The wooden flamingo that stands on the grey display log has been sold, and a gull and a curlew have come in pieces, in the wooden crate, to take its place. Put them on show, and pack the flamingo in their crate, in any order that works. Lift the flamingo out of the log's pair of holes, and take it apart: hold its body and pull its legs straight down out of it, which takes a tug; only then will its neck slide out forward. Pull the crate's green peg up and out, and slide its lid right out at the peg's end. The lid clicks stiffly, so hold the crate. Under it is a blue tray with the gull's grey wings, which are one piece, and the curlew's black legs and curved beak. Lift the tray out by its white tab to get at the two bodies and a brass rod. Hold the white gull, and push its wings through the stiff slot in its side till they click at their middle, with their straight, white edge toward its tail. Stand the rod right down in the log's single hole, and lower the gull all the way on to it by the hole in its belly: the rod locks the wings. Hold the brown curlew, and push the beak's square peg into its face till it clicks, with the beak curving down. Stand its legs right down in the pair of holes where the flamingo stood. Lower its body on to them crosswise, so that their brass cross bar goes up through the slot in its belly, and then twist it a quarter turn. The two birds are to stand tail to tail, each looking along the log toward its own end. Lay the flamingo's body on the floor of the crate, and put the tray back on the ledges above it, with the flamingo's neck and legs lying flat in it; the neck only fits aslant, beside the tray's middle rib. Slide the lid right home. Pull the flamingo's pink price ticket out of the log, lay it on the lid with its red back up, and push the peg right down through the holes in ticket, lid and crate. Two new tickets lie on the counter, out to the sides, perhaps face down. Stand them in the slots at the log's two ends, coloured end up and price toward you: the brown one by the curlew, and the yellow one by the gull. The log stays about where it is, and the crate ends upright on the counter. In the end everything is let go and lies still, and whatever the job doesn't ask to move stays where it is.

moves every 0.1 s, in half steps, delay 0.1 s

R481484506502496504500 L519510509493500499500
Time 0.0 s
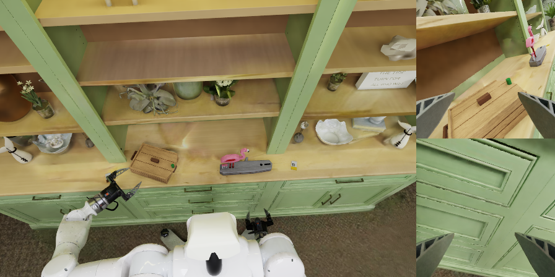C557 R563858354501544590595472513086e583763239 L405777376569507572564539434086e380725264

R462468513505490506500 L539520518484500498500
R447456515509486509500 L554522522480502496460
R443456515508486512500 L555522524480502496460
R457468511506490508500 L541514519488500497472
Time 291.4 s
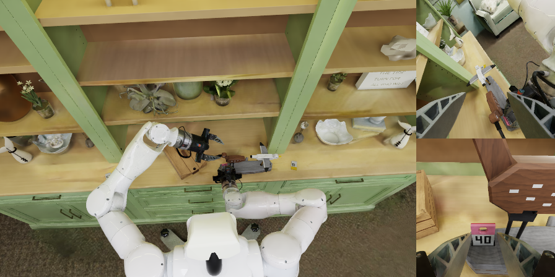C557 R517804400493550586600500508038e595737324 L510737387583555505471551419056e404719322

R499506507
R496502502500498500462
R498502501500498500462
R500502500500500500471
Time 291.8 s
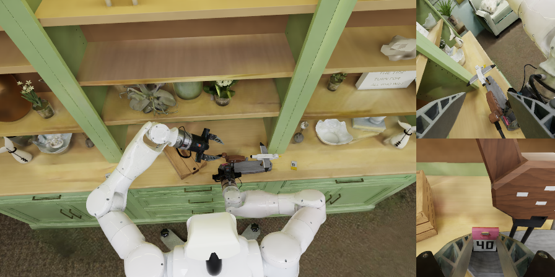C557 R516805401493550586600500509029e595739324 L510737387584555505471551419056e404719322

R500500500500500500471
R500500500500500500471
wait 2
R500494500
R500486500
R500476500
R500468500
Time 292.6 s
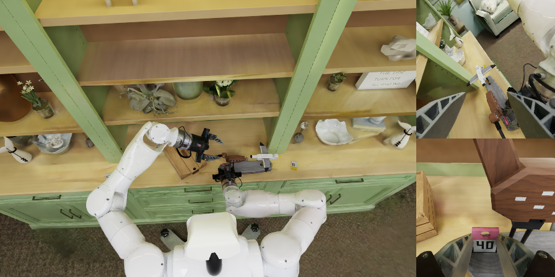C557 R517803401493550586600500509029e596738324 L510737387584555505471551419056e404719322

R500470500
R498476501
R497488499
R498494501
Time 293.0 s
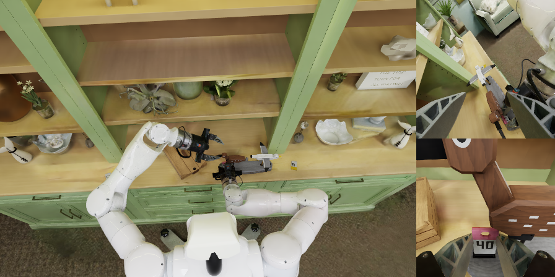C557 R517799401493550586600500509029e596736324 L510737387584555505471551419056e403719322

hold
hold
R491492495506496499490 L474504496503504503500
R482486490513490501490 L447506493507510506500
R477490482515486500490 L427506498509510509488
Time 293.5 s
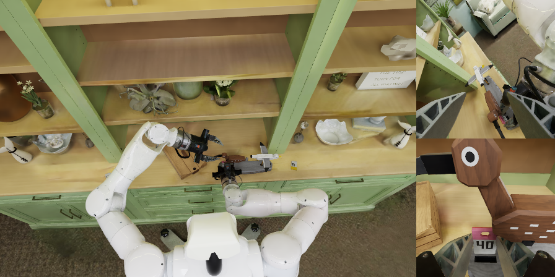C557 R515796402491547588599499511029e597736323 L507737385583556503468552421056e403718322

R478494479514486498490 L423506500509510511488
R479496483513488499490 L436506498506508508493
R478496481513488501490 L436506498506508508500
R476492480517486499490 L430506494509512509500e481472482
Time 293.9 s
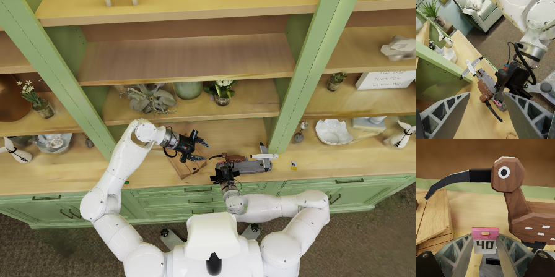C557 R510793399482534592598497521029e597737322 L492739384579562499456554428045e399716318

R476494480516484497490 L425504499509512509500e480466480
R470490478521480497490 L424510497507510510500
R468484477526478499490e508516483 L428510495507510510500
R465488472525478497490e505518482 L444508497506508508500
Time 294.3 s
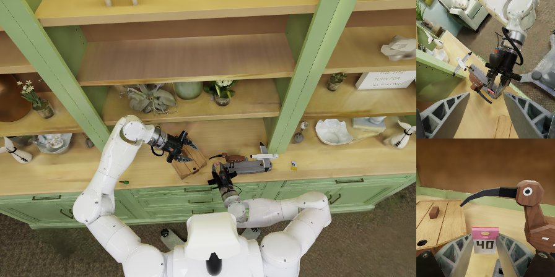C557 R503788395468518593594491534029e598739320 L477740382574567495446555436045e396711315

R468488473525478497490 L462504499504504505500e491474489
R466486474526478499490 L482504499e493472490
R467488475527478497490 L490504502
R464486474527478497490 L496502502
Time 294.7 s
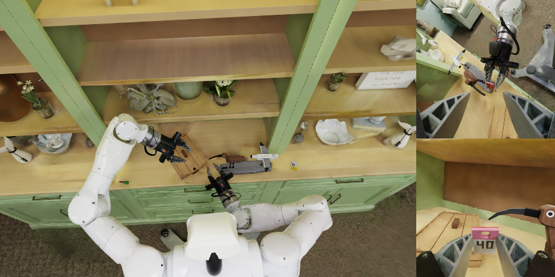C557 R497784391456502590588483544029e598741319 L473740382573568495444555439045e395708314

R463484475528478498490
R463480477525476497490 Le498476495
R465478481527476497490 Le497470493
R471462489528476498490 L494504501
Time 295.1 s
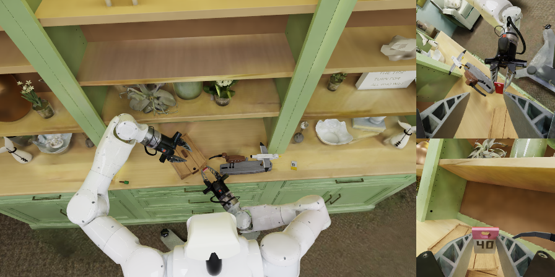C557 R488778386440483578578470554029e597742320 L473740382573568495444555439045e395706313

R473456493527476497490 L496504500
R476440500529476496490
R478436505527478497490e510482502
R490458507516488497490e508490499 Le500476496
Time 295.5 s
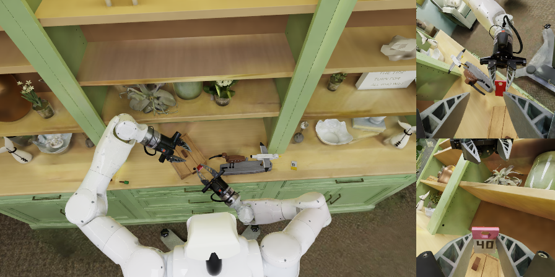C557 R483769384428473564568459560029e597739321 L473740382573569495444555438045e394704313

R495462509513490499490 Le500472496
R489460505514486498490 L496504500
R491456509517488499490
R494468507511492500490
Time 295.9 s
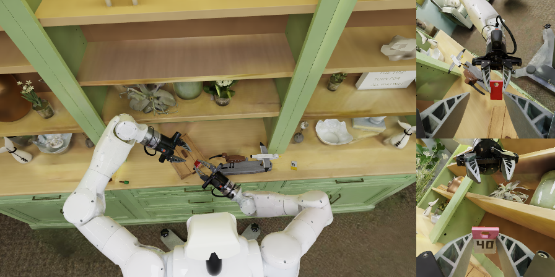C557 R481760386421467552562450561029e598736322 L473741382573569495444555438045e394700312

R495476504508494499490
R495476502508494499490 Le503478497
R495478504506494499490 Le503474497
R497482503506494499490
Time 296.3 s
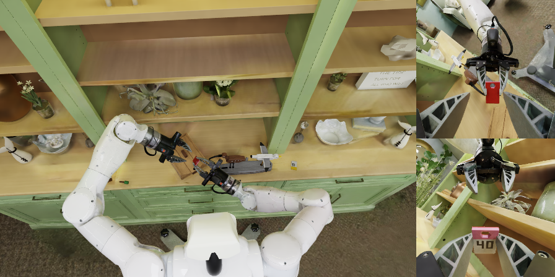C557 R480756386419466548559447561029e599734323 L473740382573568495444556438045e394699312

R499484503506496499490
R498490501
R498488501503498501490
R496486502504496500490 Le504482500
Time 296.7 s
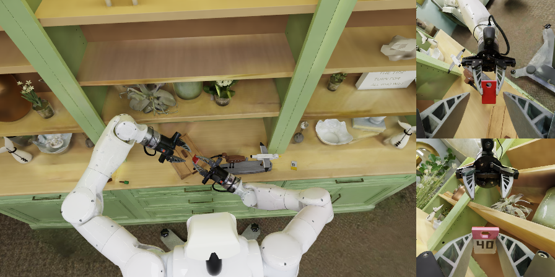C557 R479754386418465545557445561029e598733323 L472741382573569495444555438045e395697311

R496486502504496500490 Le504478498
R496492502
R497496497
R497498497
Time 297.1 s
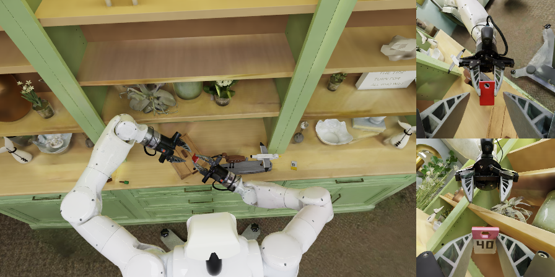C557 R479752387417464543556444561029e598732324 L472741382573569495444555438045e395695311

R499498498
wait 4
L505510502499500498494
L512520503499500498494
L518532501
L523534498499500498500
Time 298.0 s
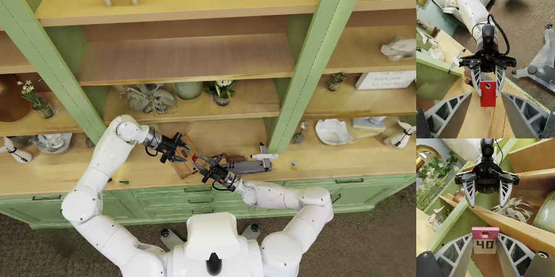C557 R479752387417464542556444561029e598732324 L475744383573568495445556438040e395696312

L516524497
L514522498
L515518500e507492506
L516520497e507490506
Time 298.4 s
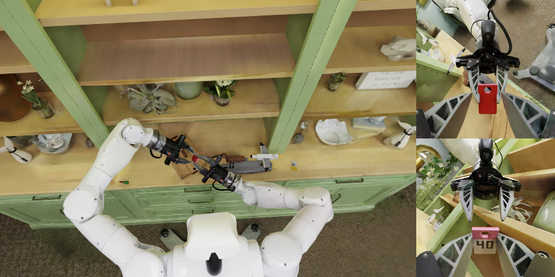C557 R479752387417464542556444561029e598732324 L478747383574567495445556438040e396697312

L512514497
L510512498
L511512500
L511514500
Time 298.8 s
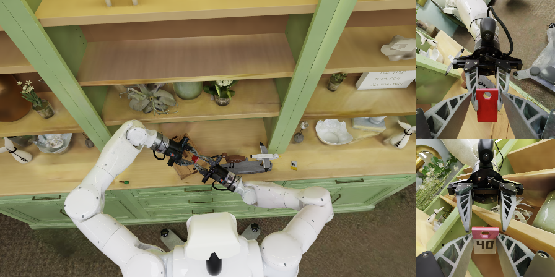C557 R479752387417464542556444561029e598732324 L481750383574567495445556438040e396696313

L508512499
L505510498
L504508498
L502506499498500501460
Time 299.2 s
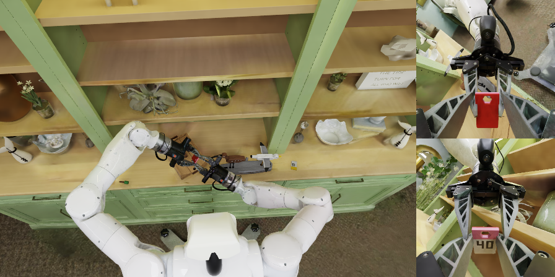C557 R479752387417464542556444561029e598732324 L483751382574567495445556438040e397696313

L500504500498500501460
L500504500498500501471
L500504500500500500471
L500502500500500500471
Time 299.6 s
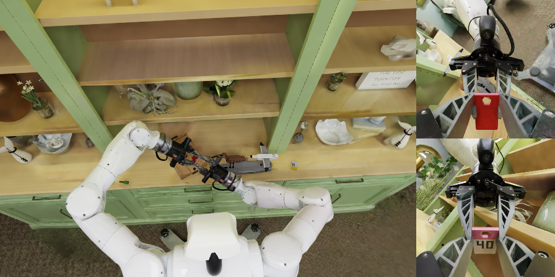C557 R479752387417464543556444561029e598732324 L483752382574567495445556438029e397696314

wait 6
R499498498500498500514
R499498498500498500509
R499498498500500500507
R502502504
R502502504
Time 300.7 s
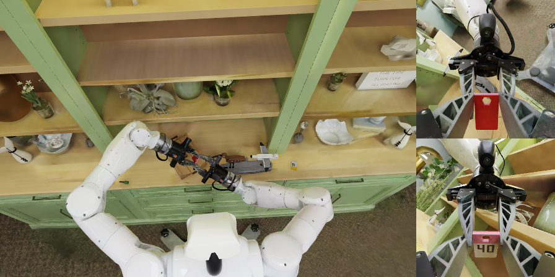C557 R478751386417464542555444561038e598732324 L483752382574567495445556438029e397696314

R502502504
R502502504
R503502503
R513508499
R524512494
R541516488
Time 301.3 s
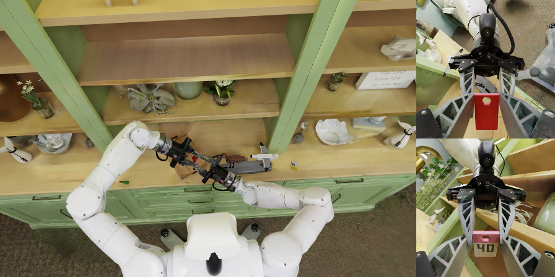C557 R479752386417463542556443561038e599732323 L483752382574567494445556438029e397696314

R551522486495500498500
R563522489490500498500 L495514504501500508490
R571520488488500497500 L494526505501500517490
R554514493490502498500 L497520503501500513490
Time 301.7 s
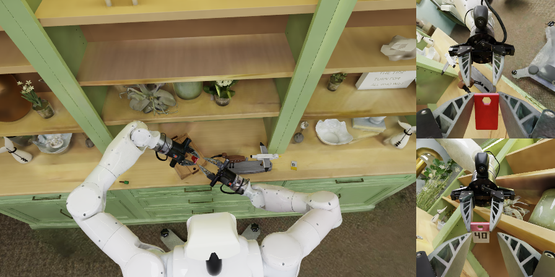C557 R489754382416465542555446564038e605730318 L482754383571570495443554438029e397696314

R555512495489502496500 L497526503503502516490
R565510493485500496500 L492540506502500523490
R557508501489502496500e529486458 L497530503501502517490
R547504501490500498500e523488463 L494538505502502523490
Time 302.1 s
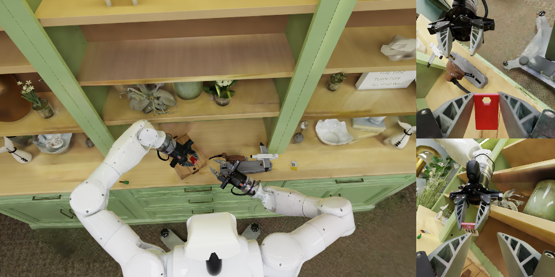C557 R501756381415471545553450568038e611725310 L481760384562579496436547439029e400694317

R551502501488500499500 L487554510504502533490
R548502505490502498500 L489562509504502538490
R534504502492500497500 L489564509504502538490
R515502500 L491568513503504536490
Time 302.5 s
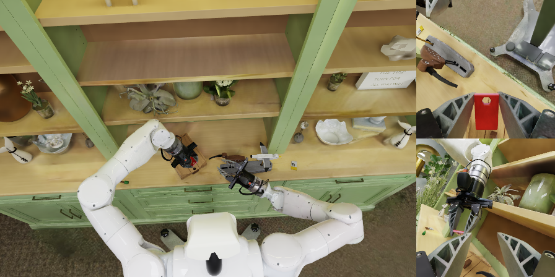C557 R509757381415475546552454572038e615722304 L478770387542591498427533440029e406692321

R508502503 L494570516501506537490
R503504501 L496548511500502524490
R505506502 L499544512500504520490
R505506502 L493548519501502522490
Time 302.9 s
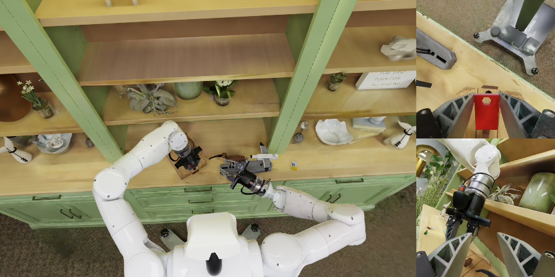C557 R510756381414476546552455573038e616721303 L476782390522597499420518443029e416691328

R503504503 L498552514501504522490
R503504503e502508490 L501530506500502511490
R503504503e502510490 L501524506500502509490
R506504504 L498524510500502509490
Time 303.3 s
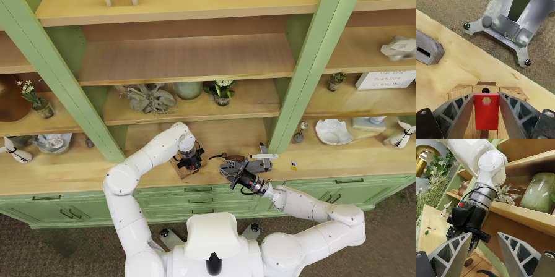C557 R509756381414476545551455573038e616721303 L476789392511599500418509444029e423693332

R506506504 L499526507500502509490
R506504504 L497522508500502509490
R506504504 L498518505499500507490
R506504504 L499512503
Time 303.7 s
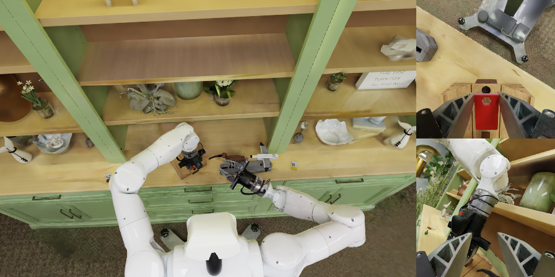C557 R510757381414476546552455573038e616722302 L476793394505600499416504445029e427694334

R506502504 L499512503500500504490
R506502504 L498514505
R504502505 L500516504500502504490
R503502503 L498512505500502504490
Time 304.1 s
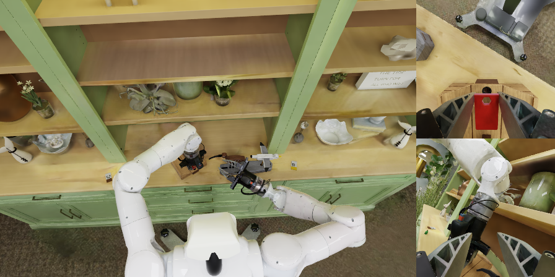C557 R510757381414476546552455573038e616722302 L475795395503600499416502445029e429695335

R503502503 L501508502
R503502503
R504504505
R504504505
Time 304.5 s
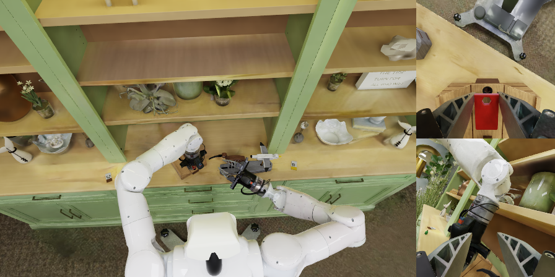C557 R510757381414476546552455573038e616722302 L476797395501600499416501446029e431696336

R503502503
hold
R503502503
R503502503
R503502503
R503502503
R503502503
R503502503
R503502503
R503502503
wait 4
L499506498
L499512498
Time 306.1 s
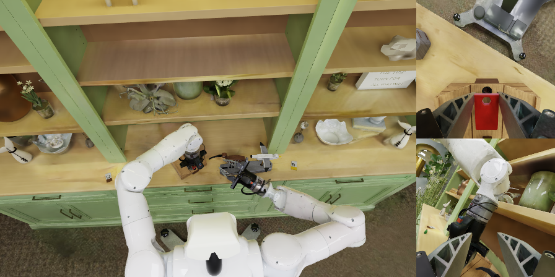C557 R510757381415476546552455572038e616722302 L475797395501600499416501446029e431696336

L501514497
L501514497498500501490
L501512497
L499510498
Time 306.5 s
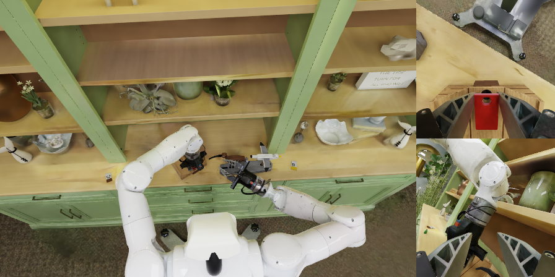C557 R510757381415476546552455572038e616722302 L475800395501600499416500446029e431698336

L499510498
L500508500
L500504500
hold
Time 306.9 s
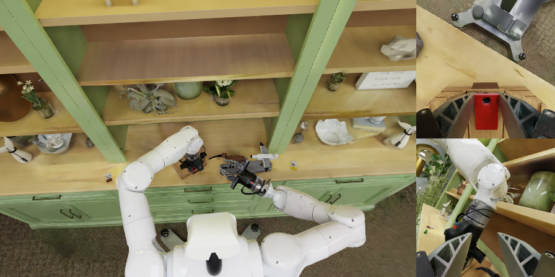C557 R510757381415476546552455572038e616722302 L475801395501600499416500446029e431698336

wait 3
L500502500500500500514
L500502500500500500511
L500502500500500500509
hold
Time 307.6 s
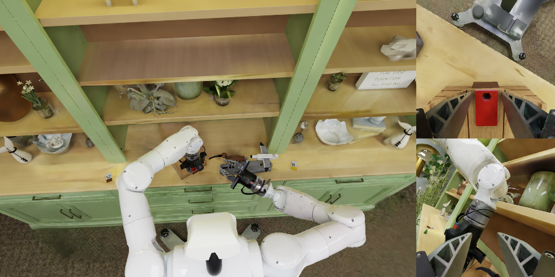C557 R510757381415476546552455572038e616722302 L475801395501600499416500446038e432698336

hold
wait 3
L502486499
L502472499
L491458500501496502500
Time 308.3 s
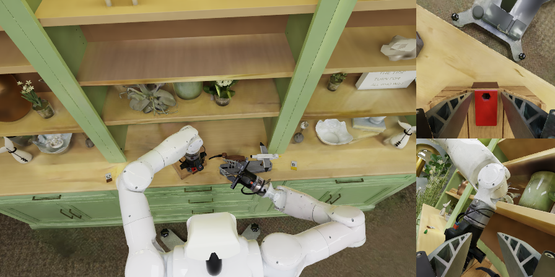C557 R510757381415476546552455572038e616722302 L475799395500600498416499446039e431697336

L479456498501494502500
L456462496503488503500
L439468492504482505500
L427484489503480507505
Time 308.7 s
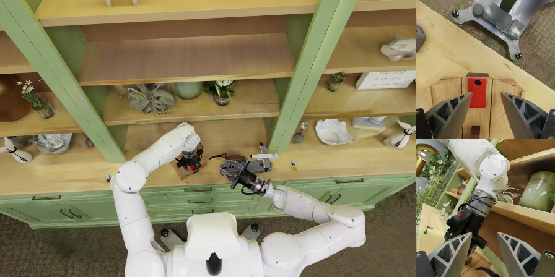C557 R510757381415476546552455572038e616722302 L469793394499600500420499441039e427693334

L424496488504480509505
L426504487503482507500
L429506488505482506500
L425508490505480506500e466486478
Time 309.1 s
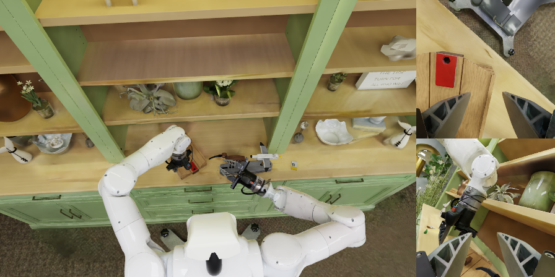C557 R510757381415476546552455572038e616722302 L455793392493600502429497430043e419691330

L426508487505480506500
L448504493502486505500
L450504492502486505500
L439506490505482506500
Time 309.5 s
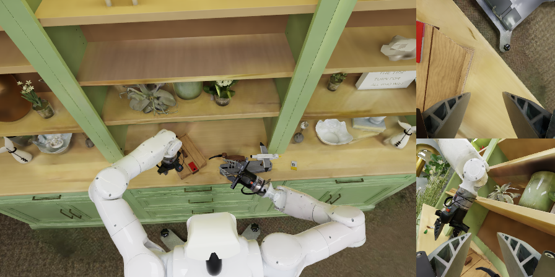C557 R510757381415476546552455572038e616722302 L442795390488599504438496422043e414689326

L425510485505480506500
L451506489502488504500
L450506492502486504500
L439506492505482506500
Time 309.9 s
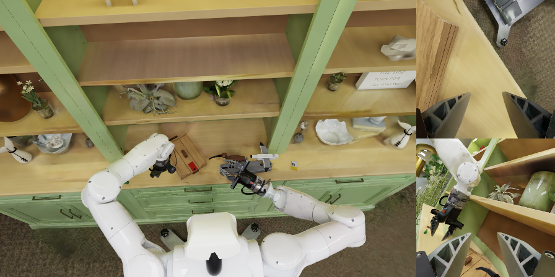C557 R510757381415476546552455572038e616722302 L431796389484598505447496415043e409689322

L424510488505480506500
L451506489502488504500
L449506490502486505500
L439506492505482506500
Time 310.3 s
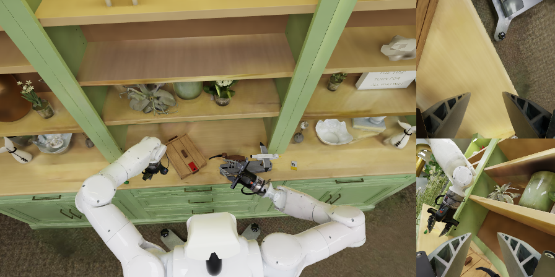C557 R510757381415476546552455572038e616722302 L419798387479598506457496410043e405690319

L426510487505480506500
L450506492502486504500
L452506491502486504500
L440508490504482505500e477516484
